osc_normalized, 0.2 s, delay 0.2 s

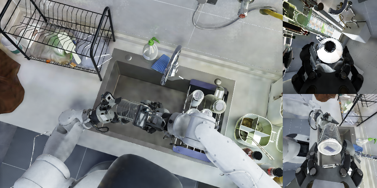R 333 107 293, -7 81 -58, 97 18 14, 77. L 332 172 241, 61 -72 33, 27 58 77, 83. Camera 185 19 1173, 23 13 -96, 49 -87 0

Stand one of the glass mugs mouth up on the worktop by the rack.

[-0.003, -0.002, -0.004, 0.000, 0.000, 0.000, -0.51, 0.001, 0.001, -0.002, 0.001, 0.004, 0.001, 0.30]
